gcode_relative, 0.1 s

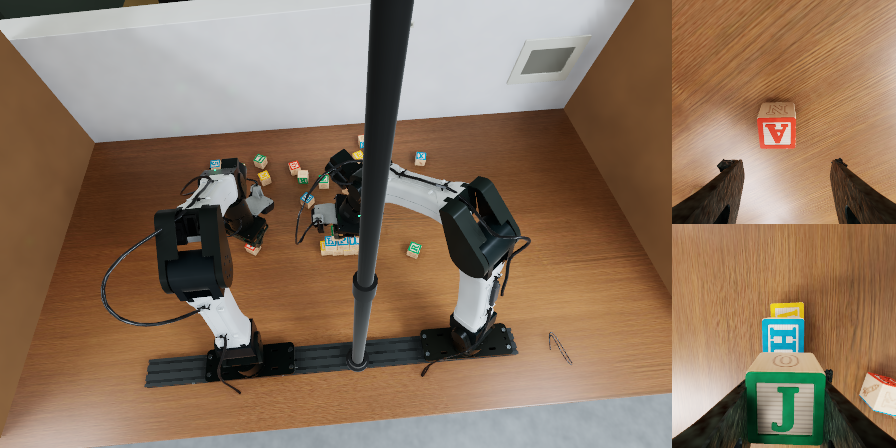R 282 22 110, 2 35 -94, 100 -2 1, 29. L 300 252 72, -1 -1 -100, -54 -84 1, 55. Camera -172 47 920, 51 -2 -86, -8 -100 -2

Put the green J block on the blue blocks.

T1 G91 G1 X-0.1 Y1.0 Z-4.7 A0.0 B0.0 C0.0 S12.3
T2 G91 G1 X0.0 Y0.0 Z0.0 A0.0 B0.0 C0.0 S55.9
